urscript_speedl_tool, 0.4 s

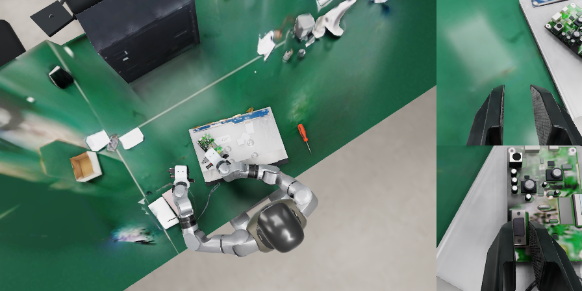R -36 1305 83, -45 74 51, 73 -2 68, 12. L -152 1250 25, 0 71 71, 100 1 -1, 21. Camera 1338, 0 100 10, 100 0 0

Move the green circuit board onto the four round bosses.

speedl(in_tool([-0.029, 0.063, -0.068, 0.37, 0.00, -0.43]), a=5) # right
rq_move(255) # right
speedl(in_tool([0.023, 0.078, 0.014, -0.30, 0.00, 0.29]), a=5) # left
rq_move(194) # left
